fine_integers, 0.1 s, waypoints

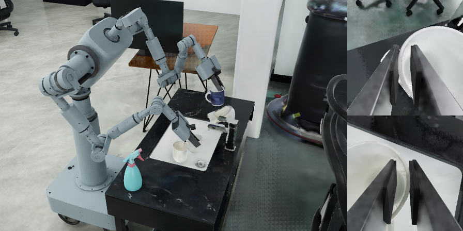R 546 -100 68, 60 17 -78, 35 -93 8, 13. L 579 222 217, 61 -15 -78, -30 -95 -5, 11. Camera 922 -1472 1206, -28 78 -56, 94 34 0
54626,-10007,6794,-28644,-5626,-10229,1301,57888,22198,21724,28730,-4724,10301,1148

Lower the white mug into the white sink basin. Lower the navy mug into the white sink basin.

54455,-9118,4688,-28814,-5866,-10259,0,56910,18822,21119,28901,-4115,10014,0
